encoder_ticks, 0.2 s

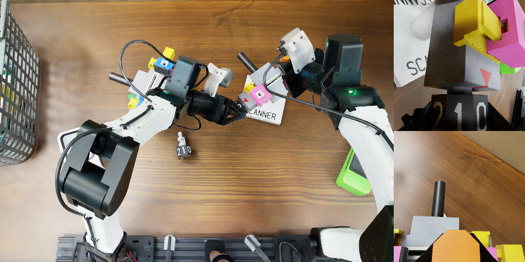R joints 3 87 64 -19 -20 -29, 425 -169 198, 67 38 -63, 60 -79 16, 20. L joints -26 112 66 -8 49 -13, 340 -62 98, 2 -86 -51, -52 -44 73, 40. Camera 30 32 906, 30 1 -95, 0 -100 -1
2087,3039,2773,1833,1823,1718,20,1751,3320,2801,1956,2610,1898,40

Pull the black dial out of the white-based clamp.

2086,3044,2755,1857,1826,1715,0,1751,3320,2801,1956,2610,1898,24
